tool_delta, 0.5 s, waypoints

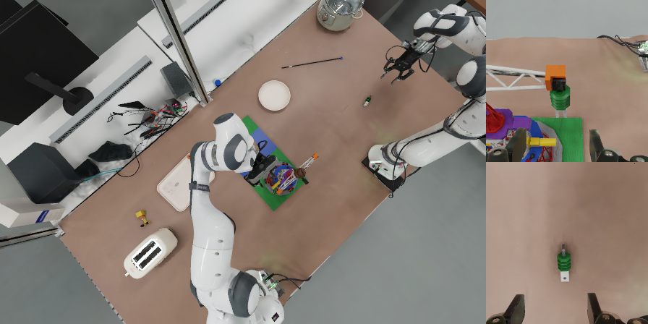R 814 1038 613, -27 86 -42, 84 0 -54, 59. L 98 829 35, 47 71 -52, -74 -1 -67, 58. Camera 1181, 0 99 14, 100 0 0

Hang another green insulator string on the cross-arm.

R502504625500501500501 L500500501500500500501
